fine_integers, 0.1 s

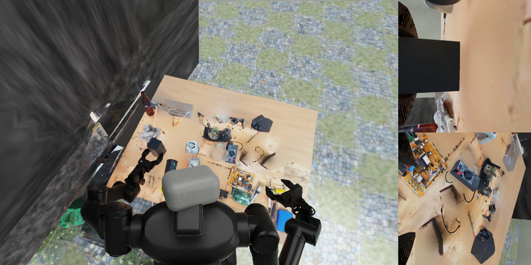R 268 -443 175, 75 30 -58, 37 -93 0, 92. L 514 241 72, 84 -41 -34, 44 90 0, 71. Camera -46 -32 1394, 46 0 -89, -1 -100 0
26844,-44278,17549,-26043,-5041,-13332,9240,51399,24057,7178,4370,18824,-3002,7115

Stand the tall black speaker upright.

26844,-44278,17549,-26043,-5041,-13332,9240,51324,23977,6579,4345,18852,-3016,5608
